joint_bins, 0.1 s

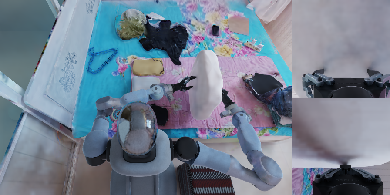R joints -146 20 92 96 -19 29 32, 471 -517 316, 95 33 2, -2 0 100, 0. L joints -3 -85 49 -84 25 3 6, 489 -384 316, 31 -95 -3, -8 0 -100, 103. Camera -148 -27 1231, 49 -1 -87, -2 -100 0

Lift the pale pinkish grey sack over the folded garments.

129 129 137 134 134 129 116 0 125 133 124 119 125 135 135 255
